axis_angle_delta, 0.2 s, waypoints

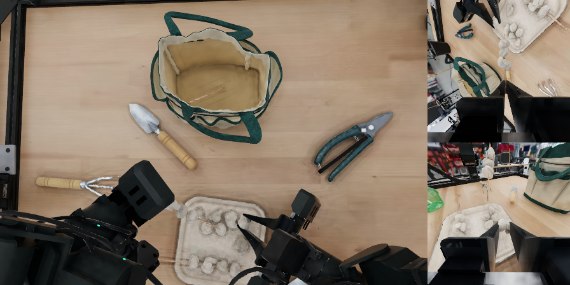R -53 -5 43, 45 79 -41, 87 -50 0, 16. L -4 140 155, 38 -37 -85, -48 71 -52, 1. Camera 4 -1 706, 12 8 -99, 0 -100 -8

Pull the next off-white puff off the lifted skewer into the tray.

right position: 0.0 -0.2 -0.1; rotation: -0.26 -0.84 0.48 0.2; gripper: 1.0
left position: 0.0 0.0 0.0; gripper: 0.0
